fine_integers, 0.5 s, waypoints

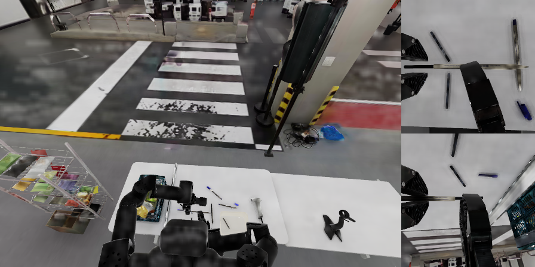R 377 -37 99, 83 30 -47, 50 -2 86, 8. L 391 46 105, -1 0 -100, -100 3 1, 18. Camera -56 -59 1377, 70 3 -72, 5 -100 1
37707,-3654,9948,15144,17770,12148,775,39103,4645,10473,21868,-22490,-103,1810

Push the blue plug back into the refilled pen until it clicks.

37705,-8280,9896,16171,17222,12506,0,39625,10050,11500,21912,-22528,-86,2589
